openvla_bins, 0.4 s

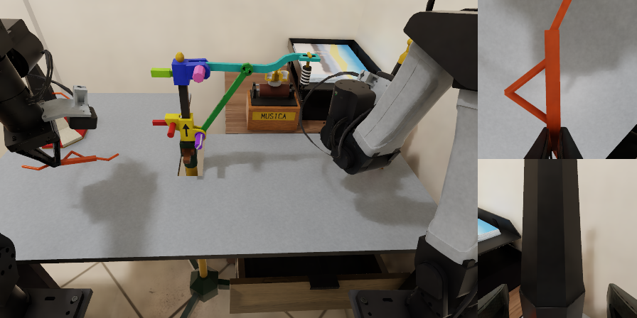R 321 -115 643, 75 -39 53, 66 50 -56, 67. L -339 -1 525, 3 68 73, 53 61 -59, 8. Camera 465, 3 -75 -66

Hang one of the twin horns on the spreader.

134 126 132 128 127 127 176 128 128 128 128 128 128 0
